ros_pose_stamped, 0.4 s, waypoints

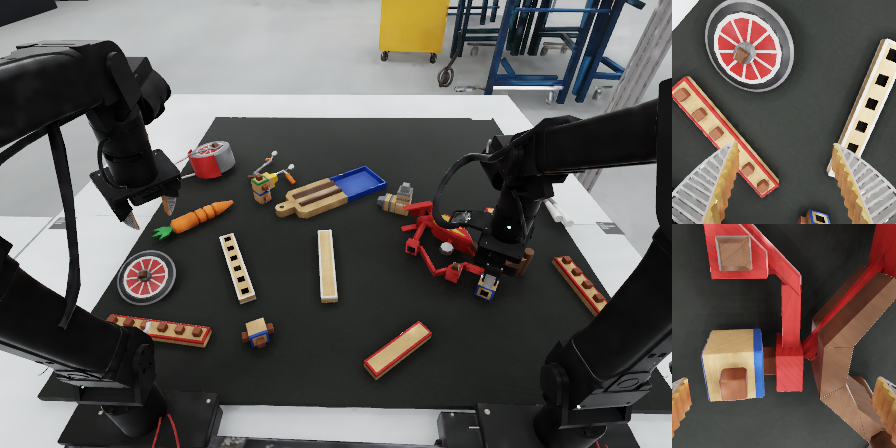R 271 -269 76, 12 -8 -99, 87 -46 14, 90. L 242 318 203, 18 18 -97, 72 -69 0, 48. Camera -195 -3 566, 75 4 -66, 4 -100 -1
right_pose: {position: {x: 0.2713, y: -0.2688, z: 0.0764}, orientation: {x: 0.855, y: 0.513, z: 0.031, w: 0.066}}
right_gripper: {position: 0.0901}
left_pose: {position: {x: 0.2416, y: 0.3183, z: 0.2026}, orientation: {x: -0.912, y: -0.390, z: -0.118, w: 0.050}}
left_gripper: {position: 0.0476}

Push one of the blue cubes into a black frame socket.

right_pose: {position: {x: 0.2709, y: -0.2637, z: 0.0770}, orientation: {x: 0.853, y: 0.517, z: 0.038, w: 0.054}}
right_gripper: {position: 0.0904}
left_pose: {position: {x: 0.2416, y: 0.3183, z: 0.2025}, orientation: {x: -0.912, y: -0.390, z: -0.119, w: 0.050}}
